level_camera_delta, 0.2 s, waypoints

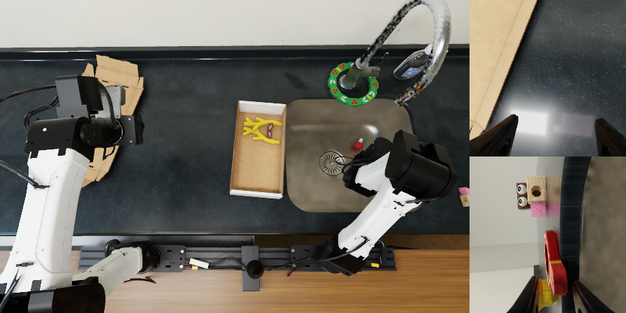R 552 763 150, 98 11 -16, -11 99 1, 26. L -272 588 235, 0 91 42, 100 0 1, 61. Camera 780, -1 96 26, 100 1 0

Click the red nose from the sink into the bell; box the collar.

R482499508487495505501 L500500500500500500499
